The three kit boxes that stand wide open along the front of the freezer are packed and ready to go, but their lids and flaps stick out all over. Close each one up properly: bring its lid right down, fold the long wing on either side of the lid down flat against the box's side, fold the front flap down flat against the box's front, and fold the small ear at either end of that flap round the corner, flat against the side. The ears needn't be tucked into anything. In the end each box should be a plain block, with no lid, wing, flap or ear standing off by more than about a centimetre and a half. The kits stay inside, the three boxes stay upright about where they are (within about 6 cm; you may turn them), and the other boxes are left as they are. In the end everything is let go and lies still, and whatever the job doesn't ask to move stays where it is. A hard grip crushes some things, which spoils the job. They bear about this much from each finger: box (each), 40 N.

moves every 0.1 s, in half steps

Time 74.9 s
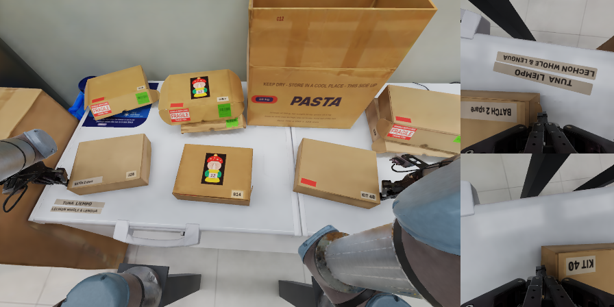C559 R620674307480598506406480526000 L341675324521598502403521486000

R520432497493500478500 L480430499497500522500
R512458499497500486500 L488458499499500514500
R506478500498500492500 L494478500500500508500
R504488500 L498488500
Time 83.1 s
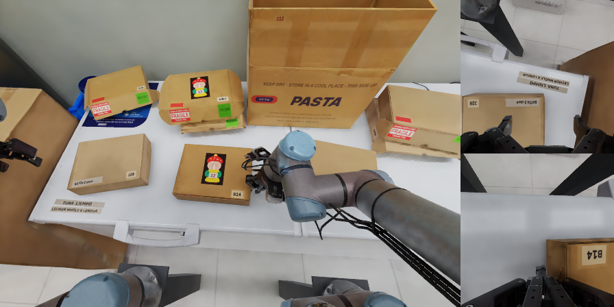C559 R516677315477597502403477511000 L350626316501600500401501486087

R484504499500500502500
R484502501
R486502501
R488502501500500502500
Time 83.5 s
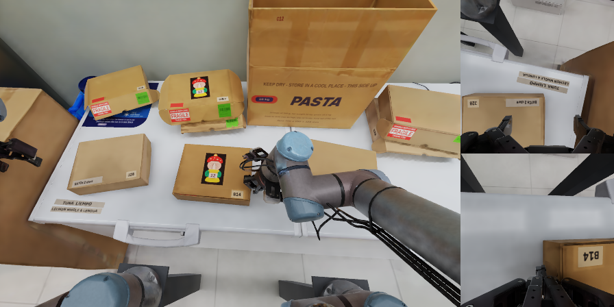C559 R514677315476597502403476511000 L350626316501600500401501486087

R490502501
R490500501500500502500
R490500501
R490500501
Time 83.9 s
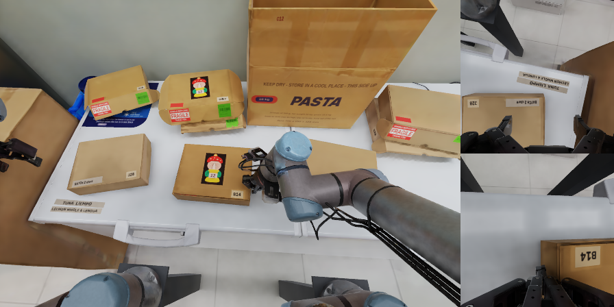C559 R513677315476597502404476511000 L350626316501600500401501486087

R490500501502500502500
R490502501
R490502501
R490502499500500504500
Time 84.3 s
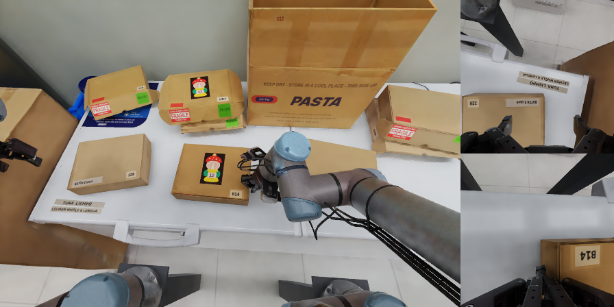C559 R512677315475597503404475510000 L350626316501600500401501486087

R490502499
R490502499
R492502500
R494502500
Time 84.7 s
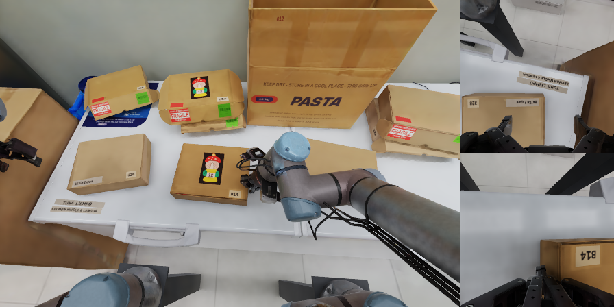C559 R511677315474597503404474511000 L350626316501600500401501486087

R496502500
hold
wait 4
R514458495499500484500
R529418492498500466500
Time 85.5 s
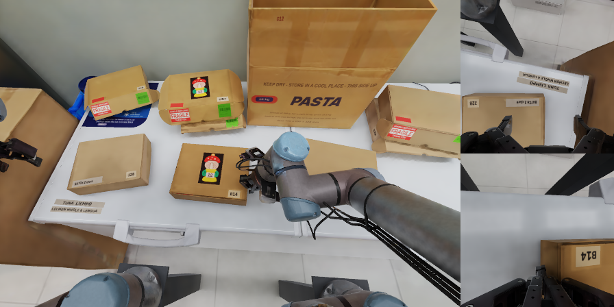C559 R511676315475597502404475511000 L350626316501600500401501486087

R531374486496500458500
R527344480497500454500
R518326469498500460540
R510362473498500472540
